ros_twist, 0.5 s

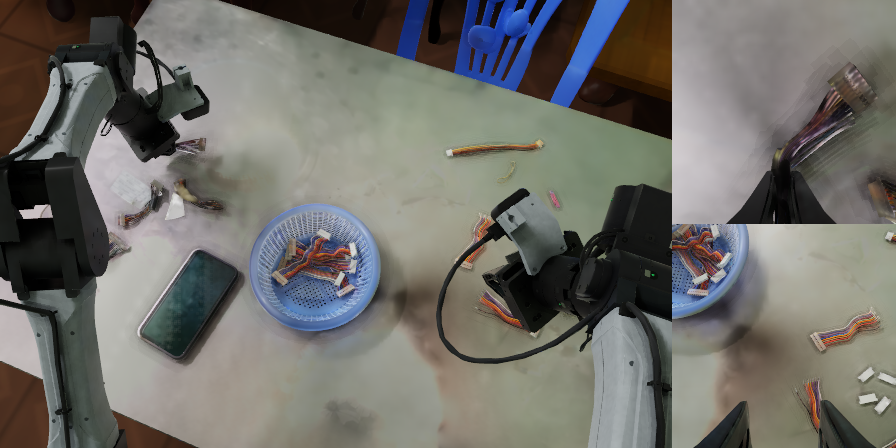R 262 -229 187, 43 38 -82, 65 -76 -2, 36. L 510 250 30, 16 -17 -97, -79 -61 -2, 9. Camera 0 -42 872, 42 2 -91, 4 -100 0

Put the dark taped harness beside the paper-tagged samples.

right_twist: {linear: {x: 0.000, y: 0.000, z: 0.000}, angular: {x: 0.00, y: 0.00, z: 0.00}}
right_gripper: {position: 0.036}
left_twist: {linear: {x: 0.000, y: 0.000, z: -0.002}, angular: {x: 0.00, y: 0.00, z: 0.00}}
left_gripper: {position: 0.023}
